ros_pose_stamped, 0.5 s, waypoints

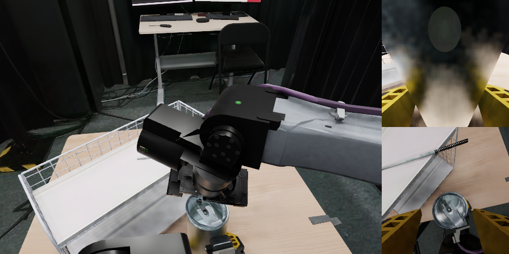R 216 -57 230, 49 -5 -87, -24 -97 -8, 81. L 208 -63 45, 100 9 -2, 9 -100 -1, 86. Camera -72 11 595, 79 -11 -60, -14 -99 -1
right_pose: {position: {x: 0.2159, y: -0.0571, z: 0.2298}, orientation: {x: -0.958, y: 0.130, z: -0.255, w: 0.009}}
right_gripper: {position: 0.0806}
left_pose: {position: {x: 0.2076, y: -0.0627, z: 0.0446}, orientation: {x: -0.712, y: -0.030, z: -0.701, w: 0.036}}
left_gripper: {position: 0.0865}

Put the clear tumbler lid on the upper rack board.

right_pose: {position: {x: 0.2139, y: -0.0568, z: 0.2158}, orientation: {x: -0.936, y: 0.293, z: -0.197, w: -0.002}}
right_gripper: {position: 0.0930}
left_pose: {position: {x: 0.2092, y: -0.0631, z: 0.0467}, orientation: {x: -0.715, y: -0.023, z: -0.698, w: 0.035}}
left_gripper: {position: 0.0596}
